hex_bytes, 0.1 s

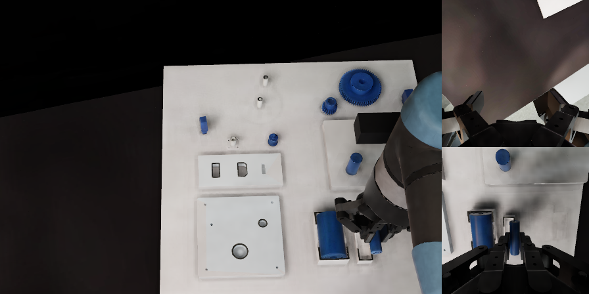R 195 731 273, 0 100 0, 100 0 2, 13. L -244 481 63, 2 100 0, 92 -2 -39, 85. Camera 789, 0 88 47, 100 0 0

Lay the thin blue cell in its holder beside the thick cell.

8018087FE800800800FFF800800800800800800000
